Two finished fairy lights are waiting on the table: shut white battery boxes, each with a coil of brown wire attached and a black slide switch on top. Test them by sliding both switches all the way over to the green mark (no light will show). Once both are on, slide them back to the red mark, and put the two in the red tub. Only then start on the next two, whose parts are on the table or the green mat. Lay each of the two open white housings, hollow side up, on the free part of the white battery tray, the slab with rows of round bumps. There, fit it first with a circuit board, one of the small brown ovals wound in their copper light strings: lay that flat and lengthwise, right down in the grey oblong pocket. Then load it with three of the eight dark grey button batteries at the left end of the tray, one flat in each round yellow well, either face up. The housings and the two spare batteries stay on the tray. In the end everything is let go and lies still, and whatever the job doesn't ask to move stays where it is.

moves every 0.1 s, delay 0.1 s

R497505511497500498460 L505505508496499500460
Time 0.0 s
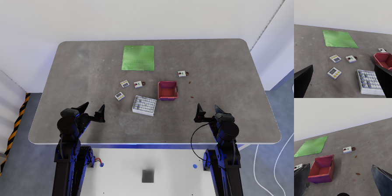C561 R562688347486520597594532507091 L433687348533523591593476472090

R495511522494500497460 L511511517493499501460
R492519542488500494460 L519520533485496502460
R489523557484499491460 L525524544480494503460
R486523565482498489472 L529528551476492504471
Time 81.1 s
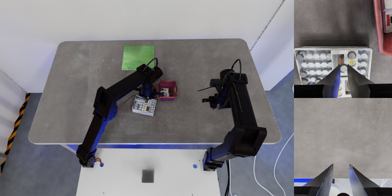C561 R579707350500600500600500499023 L494729376500600500597500476010

L504507498
L502503499
L501500500
hold
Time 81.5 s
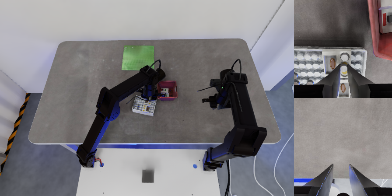C561 R579707350500600500600500499023 L496732375499600499597500477011

hold
L501502501
L501505501
L501505501
L500505500
L500502500501500500510
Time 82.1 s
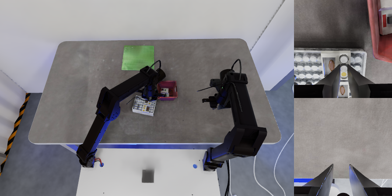C561 R579707350500600500600500499023 L496732375500600499597500477011

L500500500501500500510
L499495500500500501507
L497491500
L485492500
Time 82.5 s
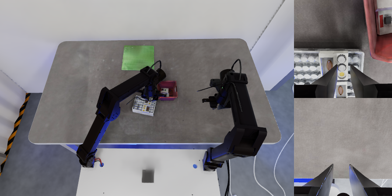C561 R579707350500600500600500499023 L497731375500600500597499477019

L472496498
L455498499
L447498501
L457500501
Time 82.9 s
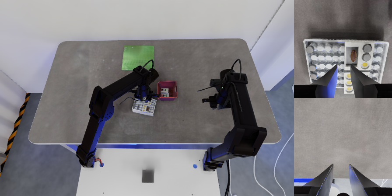C561 R579707350500600500600500499023 L484731374498600498598501478019

L471500502502502499500
L488499501502502499500
L496498502
L500497502
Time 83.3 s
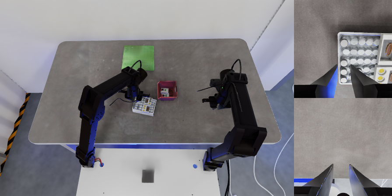C561 R579707350500600500600500499023 L474731374499600498598501478019

L500498501
L500498501
L500498501
L500498500
hold
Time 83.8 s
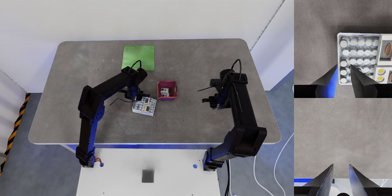C561 R579707350500600500600500499023 L474731374499600499597500478019

hold
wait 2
L500504500
L500508500
L500510501
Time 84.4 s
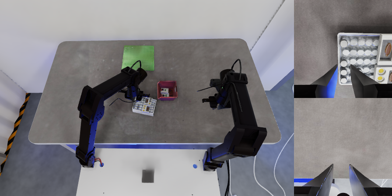C561 R579707350500600500600500499023 L474732374499600499597500477019

L500510501
L500509500
L500509500
L500504500500500500489
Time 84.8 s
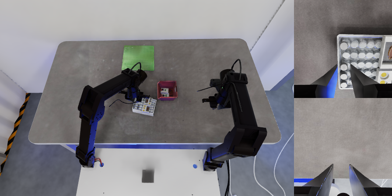C561 R579707350500600500600500499023 L474734375500600500597500477019

L500501500500500500489
L500500500499500500493
hold
hold
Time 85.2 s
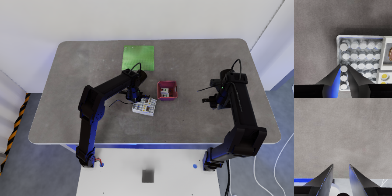C561 R579707350500600500600500499023 L474734375500600500597500477011

hold
hold
hold
hold
hold
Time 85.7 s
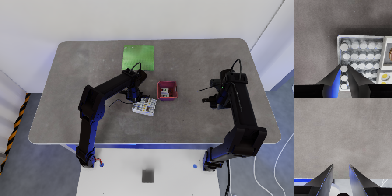C561 R579707350500600500600500499023 L474734375500600500597500477011

L500495500
L500490500
L505486499
L510484498
L528489496
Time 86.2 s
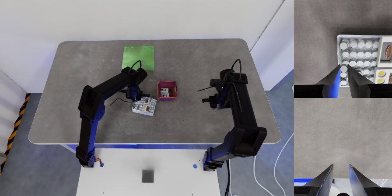C561 R579707350500600500600500499023 L475731375500600500597500477011

L543496494
L545502492
L539502493
L524505496
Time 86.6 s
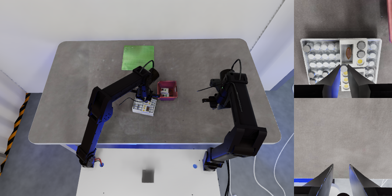C561 R579707350500600500600500499023 L490729373501600500597499475011

L514508497
L505506499
L502503500
hold
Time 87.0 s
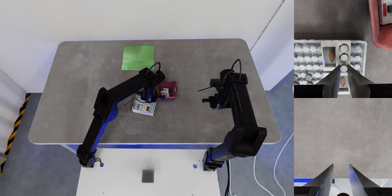C561 R579707350500600500600500499023 L495731372500600499597500476011

hold
L500503500
L501506500
L501506500
L501505501
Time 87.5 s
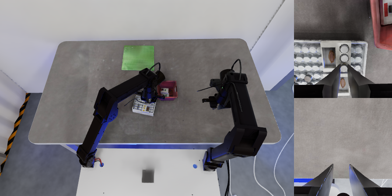C561 R579707350500600500600500499023 L495732372500600499597500477011

L500502500501499501510
L500499500501499501510
L500495500501500501507
L498491501
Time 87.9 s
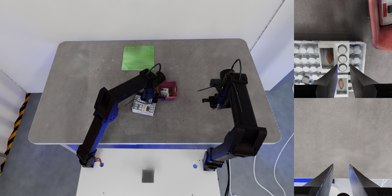C561 R579707350500600500600500499023 L496732372500600499597500477019

L489492499
L480495496
L468498495
L462499496
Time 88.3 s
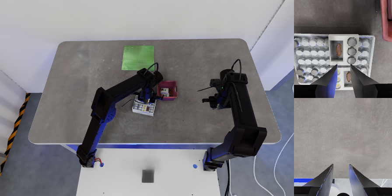C561 R579707350500600500600500499023 L490731370498600498597501478019

L468500497
L478499499
L491499501
L497498502
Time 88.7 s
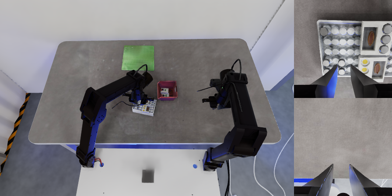C561 R579707350500600500600500499023 L479731369499600498597501478019

L500498502
L500498501
L500498501
L500498501
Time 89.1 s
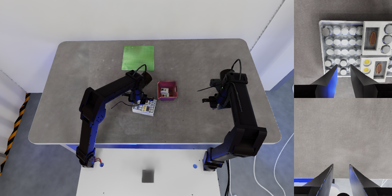C561 R579707350500600500600500499023 L479731369499600499597501477019

hold
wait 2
L500504500
L500508500
L500510500
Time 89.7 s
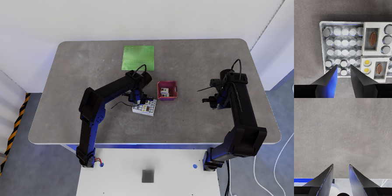C561 R579707350500600500600500499023 L479732369499600500597501477019

L500510500
L501509500
L501508501
L500504500499500500488
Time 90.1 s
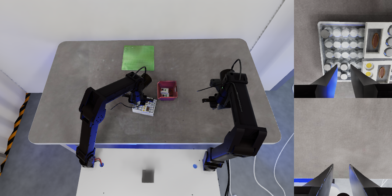C561 R579707350500600500600500499023 L479734369500600500597501477019

L500501500499499500488
L499500499499499500494
hold
hold
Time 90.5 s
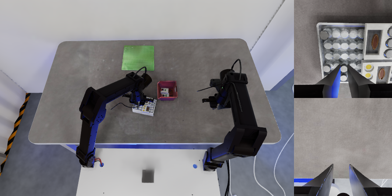C561 R579707350500600500600500499023 L479734369500600500597501477010

hold
L499496499
L500491499
L505487499
L508485499
